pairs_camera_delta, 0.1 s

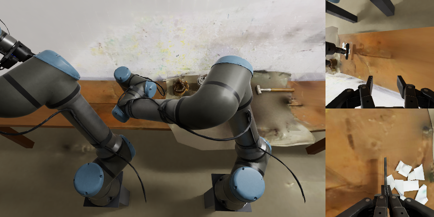R -130 -28 1098, 18 39 91, 97 9 -23, 5. L -569 -179 929, 51 52 68, -86 29 42, 51. Camera 953, -1 -53 -85

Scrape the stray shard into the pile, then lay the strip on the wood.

R: position x=-1 y=-3 z=-2 rotation rx=+0.1 ry=-0.2 rz=+0.1 grip=-5 | L: position x=+0 y=+0 z=+0 grip=-1
